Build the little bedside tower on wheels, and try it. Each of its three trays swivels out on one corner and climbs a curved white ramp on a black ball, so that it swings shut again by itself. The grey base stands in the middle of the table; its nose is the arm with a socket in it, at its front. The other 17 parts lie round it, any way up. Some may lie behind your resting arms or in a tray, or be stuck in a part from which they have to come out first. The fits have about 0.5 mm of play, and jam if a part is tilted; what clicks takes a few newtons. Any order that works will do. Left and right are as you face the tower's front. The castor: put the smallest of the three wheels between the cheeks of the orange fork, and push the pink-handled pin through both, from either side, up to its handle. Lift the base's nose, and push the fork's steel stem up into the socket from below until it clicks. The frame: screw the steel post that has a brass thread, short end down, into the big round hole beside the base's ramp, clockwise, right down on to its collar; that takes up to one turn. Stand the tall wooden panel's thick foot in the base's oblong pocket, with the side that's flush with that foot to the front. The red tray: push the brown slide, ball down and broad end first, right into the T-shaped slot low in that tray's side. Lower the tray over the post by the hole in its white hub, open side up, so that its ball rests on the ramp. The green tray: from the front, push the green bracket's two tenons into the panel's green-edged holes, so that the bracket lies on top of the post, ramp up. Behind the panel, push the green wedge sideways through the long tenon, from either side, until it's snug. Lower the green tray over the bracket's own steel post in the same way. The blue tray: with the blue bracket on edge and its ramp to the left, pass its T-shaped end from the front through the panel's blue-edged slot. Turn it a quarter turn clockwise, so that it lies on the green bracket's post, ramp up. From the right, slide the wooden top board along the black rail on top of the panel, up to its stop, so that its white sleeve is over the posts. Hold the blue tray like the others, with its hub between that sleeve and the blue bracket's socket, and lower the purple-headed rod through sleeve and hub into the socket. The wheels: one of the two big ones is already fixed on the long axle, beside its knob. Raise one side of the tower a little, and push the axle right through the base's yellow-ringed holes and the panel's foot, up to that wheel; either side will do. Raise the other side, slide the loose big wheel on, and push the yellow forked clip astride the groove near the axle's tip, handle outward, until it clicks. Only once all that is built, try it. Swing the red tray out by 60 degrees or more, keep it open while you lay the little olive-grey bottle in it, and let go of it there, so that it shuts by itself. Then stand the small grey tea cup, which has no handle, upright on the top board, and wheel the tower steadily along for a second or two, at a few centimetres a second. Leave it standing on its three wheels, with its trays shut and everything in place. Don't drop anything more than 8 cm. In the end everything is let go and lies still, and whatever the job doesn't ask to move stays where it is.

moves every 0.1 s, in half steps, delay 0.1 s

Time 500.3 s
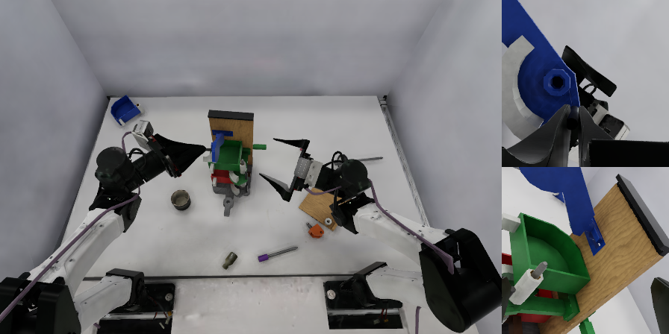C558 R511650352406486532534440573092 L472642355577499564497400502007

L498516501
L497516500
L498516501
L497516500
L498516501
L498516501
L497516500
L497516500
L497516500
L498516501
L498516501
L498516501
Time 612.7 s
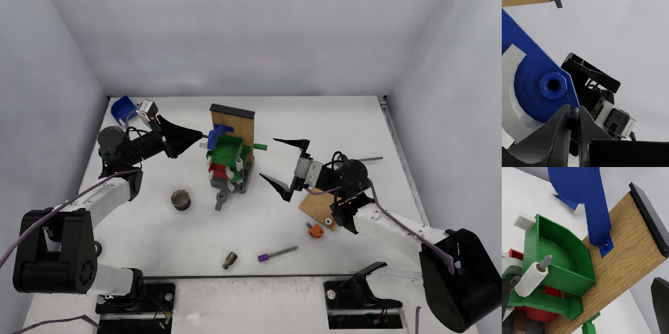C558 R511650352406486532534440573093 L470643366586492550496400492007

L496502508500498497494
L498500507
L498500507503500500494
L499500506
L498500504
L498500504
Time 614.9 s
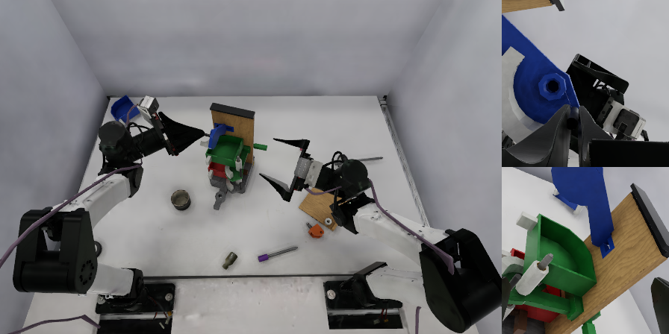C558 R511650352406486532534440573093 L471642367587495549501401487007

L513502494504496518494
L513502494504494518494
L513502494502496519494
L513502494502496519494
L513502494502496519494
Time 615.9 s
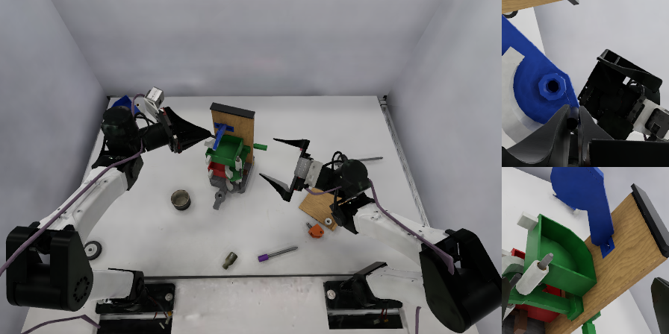C558 R511650352406486532534440573093 L475642366587508549520404481007

L511506494502496516494
L506506495500496510494
L503506495501496504494
L502506496
L503506495
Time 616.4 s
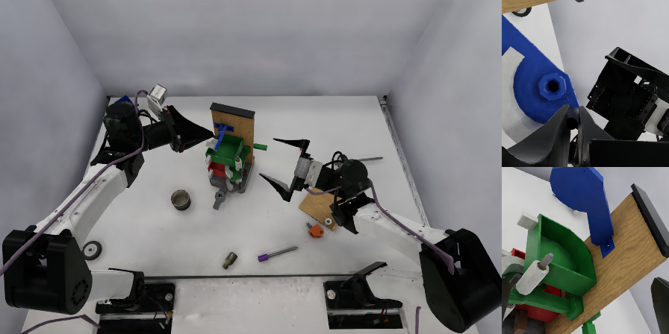C558 R511650352406486532534440573093 L477642366586513549527406479007

L503506495
L503506495
L502506496
L502506496
L500506497
L500506497
L499506496
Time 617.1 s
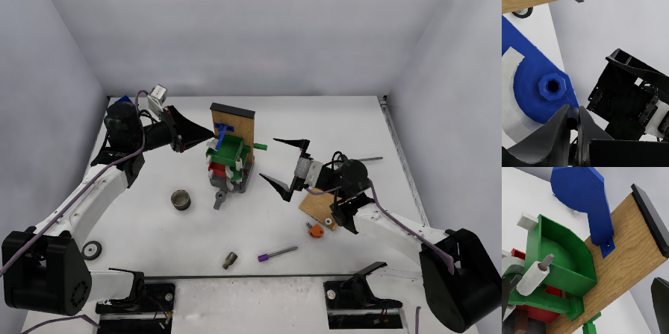C558 R511650352406486532534440573093 L477642366586514550527406479007

L499506496
L503506495502500509494
L509506493507502515494
L511506491509502521494
L512504493509504524494
L512504493509504524494
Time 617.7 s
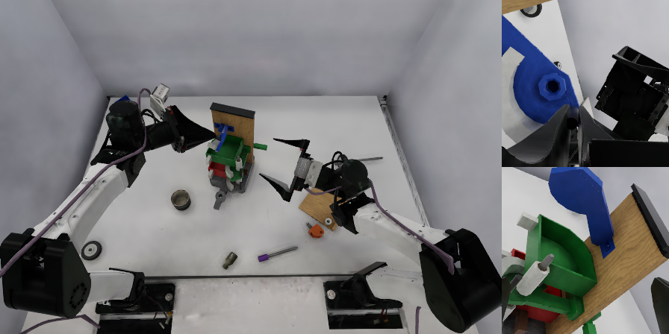C558 R511650352406486532534440573093 L478642365585518550533409476007

L512504493509502524494
L514506492509502524494
L514506492507502525494
L514506492507502525494
L512508493507502525494
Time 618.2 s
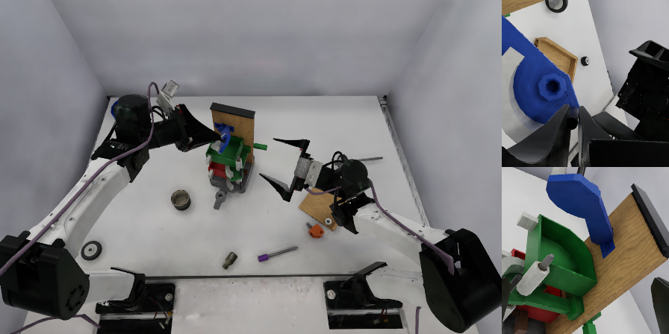C558 R511650352406486532534440573093 L481643364582528550546416472007

L514508492507504525494
L514508492506504523494
L513508494506504523494
L513508494505504522494
L513508494505504522494
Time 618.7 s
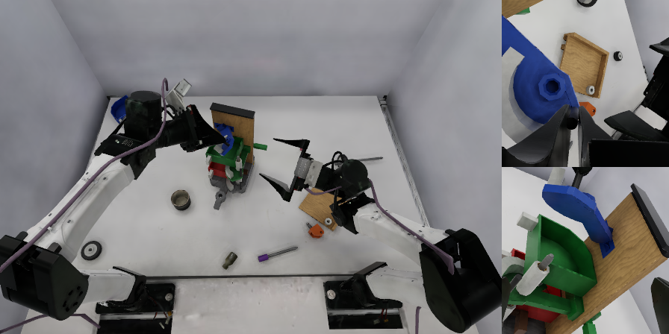C558 R511650352406486532534440573093 L484644363576538552559426467007

L513508494505502522494
L512510493505502522494
L512510493505502522494
L511510494505502522494
L512510496505502522494
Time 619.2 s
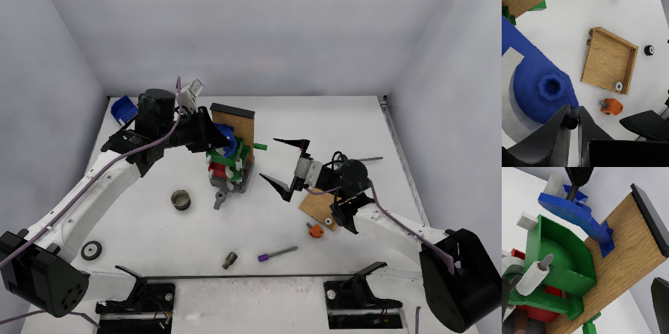C558 R511650352406486532534440573093 L487646362571546554568437464007

L512512496505502522494
L512512496505502522494
L511512494505502522494
L509512495505502522494
L509512495505502522494
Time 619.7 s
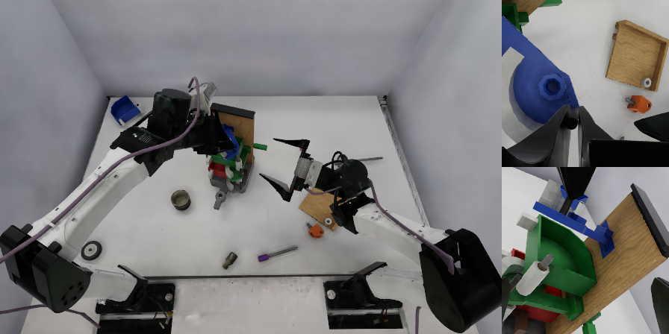C558 R511650352406486532534440573093 L489648361563554556578451461007

L510512497503500520494
L510512497505500522494
L509514498505500522494
L508514497505500522494
L506514498505500522494
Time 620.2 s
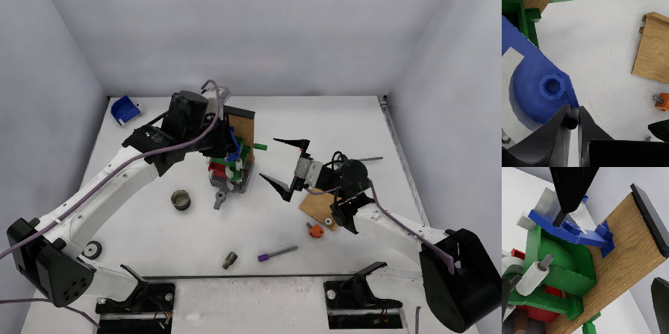C558 R511650352406486532534440573093 L491650361554561558584465459007

L506514498505500522494
L506514498503500523494
L504510499502500516494
L502506499499500508494
hold
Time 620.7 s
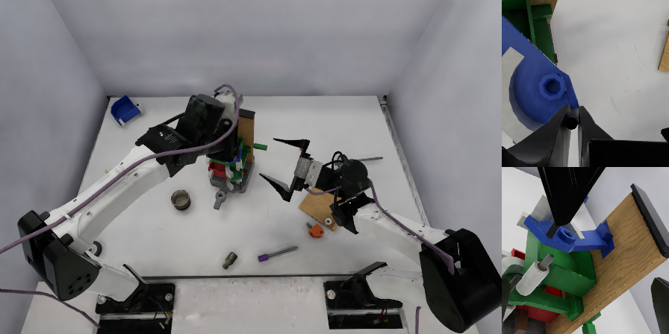C558 R511650352406486532534440573093 L493653360546565560588478457007

hold
hold
L501504502499500506494
L503508500501500512494
L504510499504500515494
L504512499505500516494
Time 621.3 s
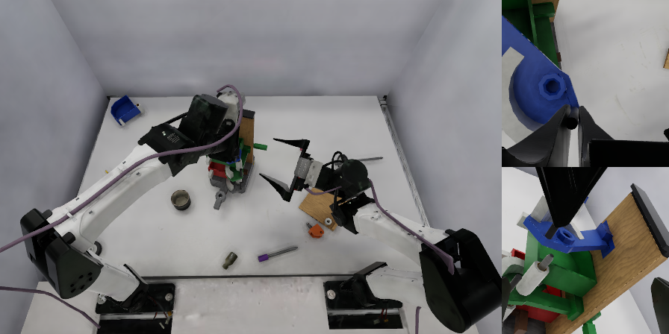C558 R511650352406486532534440573093 L493653360544567561588482456007

L503510500505500516494
L503510500505500516494
L503510500505500516494
L503510500505498516494
L501510502505498516494
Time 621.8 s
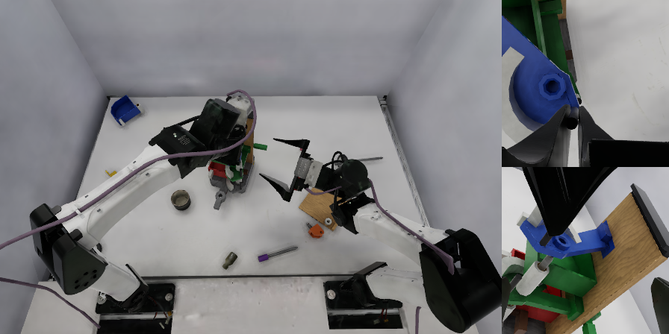C558 R511650352406486532534440573093 L494655360537569562589492456007

L501510502505498516494
L501508502503500510494
L500504503502500506494
hold
hold
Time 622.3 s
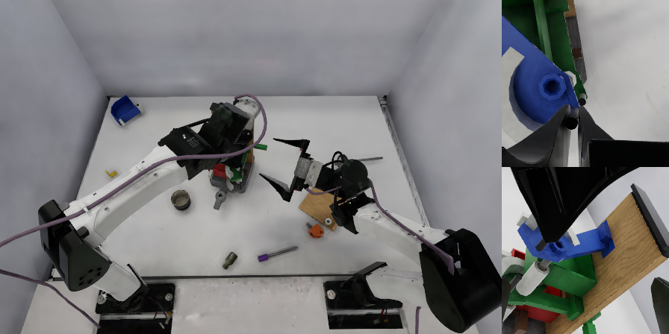C558 R511650352406486532534440573093 L494657360532570564589501455007

hold
L500500503500498500514
L500500503500498500514
L500500503500498500512
L505504496
L508506494495502497500
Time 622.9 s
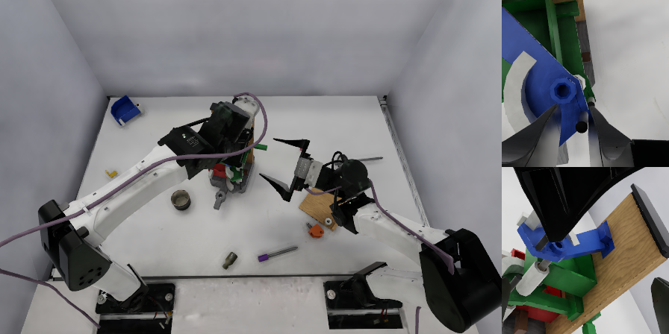C558 R511650352406486532534440573093 L493656361529569566590503457020

L508508494495504497500
L508508494495504497500
L507508492495504497500
L507508492495502497500
L507508492495502497500
L507508492495502497500
L507508492495502497500
L507508492495502497500
L507508492495502497500
L507508492495502497500
L507508492495502497500
L507508492495502497500
L507508492495502497500
L507508492495502497500
L507508492495502497500
L505508493
L503506495
L502506496
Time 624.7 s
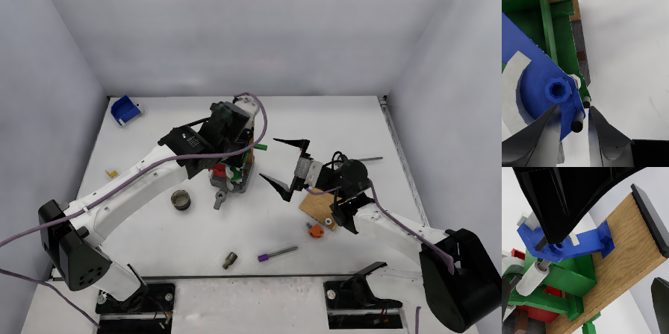C558 R511650352406486532534440573093 L494656360531569565590501457020

L499506498
L499506498
L499506498
L497506500
L497506500
L497506500
L497506500
L497506500
L497506500
R508512504496500495466 L490488487501502502500
R519522508494502492466 L482470474503504500500
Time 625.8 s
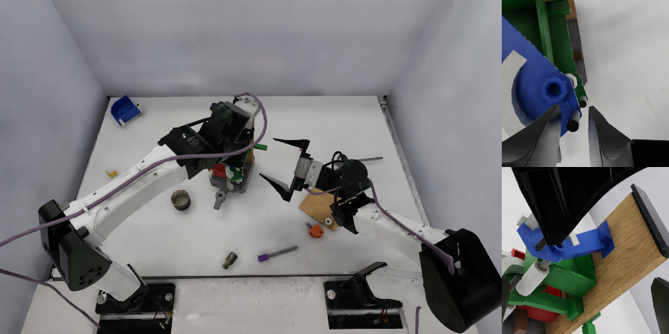C558 R511650352406486532534440573088 L495656360531569565590500456020

R538542516489506486476 L470470452500502503500
R552560520485508481500 L461470434498500504500
R544556514486506483500 L462474436
R547566504482506481467 L464496442505496503525
R552576498480504480467 L463522450508490504525
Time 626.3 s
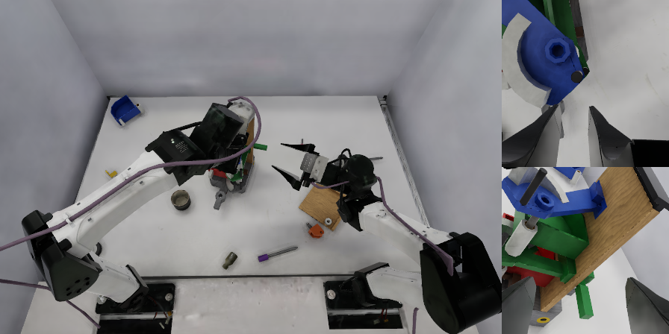C558 R518654357408493538535442574059 L491654354531571563589500455020

R563584496475506479478 L463538453514488504517
R552572495479502483500 L478516472517488499500
R549574484476500486500 L480510480522488493500
R551576475473500488500 L479512486524486491500
R562582472470502488500 L470530478524486491500
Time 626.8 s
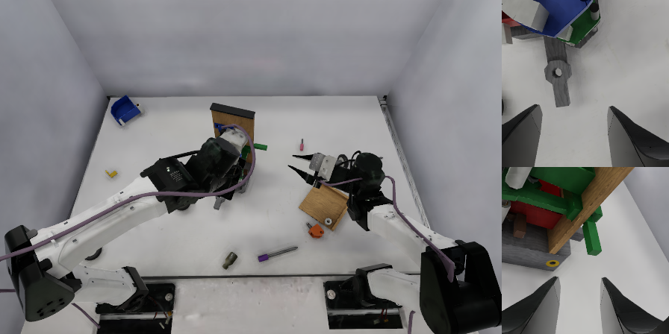C558 R529665359411507544535448578027 L484664343525572565591506458044

R549566472474500490500 L478516485522488493500
R546566468474500493500 L484514490524486489500
R550570463472500497500 L488516494524486486500
R563576463470502498500 L484532487524486486500
R547562466474500500500 L487520493520488487500
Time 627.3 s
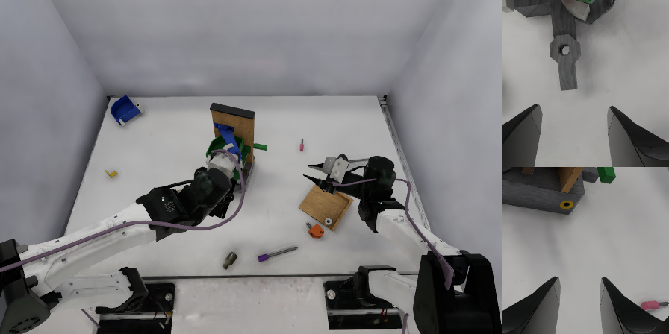C558 R542676357415517549539457582027 L479676337523568570592508462044

R544558468476500501500 L491516495522486483500
R545562472476500501500 L493518498524486479500
R558570477474504503500 L489536489524486479500
R545560480477502503500 L492522493521488481500
R544550478482500506500 L495512504521488478500
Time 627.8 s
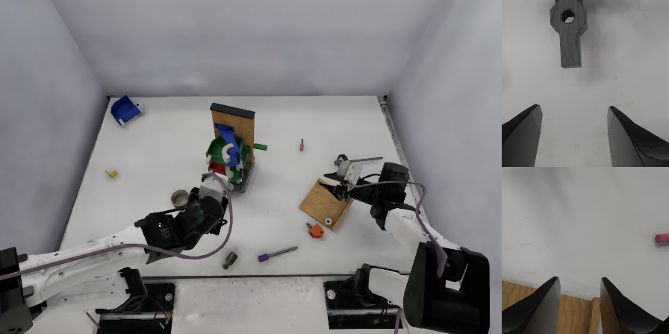C558 R555686356420526554546468583027 L475688332523563575594507466044

R545538480487502510500 L499506511521488478500
R563538483489506511500 L493520511521488478500
R548524487491504512500 L496512508519490482500
R539518487496504514500 L506502523516492485500
R530512486498504517500 L516488536516492485500
